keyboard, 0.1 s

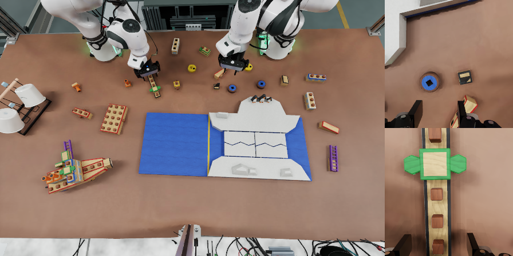R -261 920 640, 0 100 -1, -93 0 -38, 71. L 171 764 560, 0 100 0, -96 0 28, 47. Camera 936, -2 94 33, 100 2 0

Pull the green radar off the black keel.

-
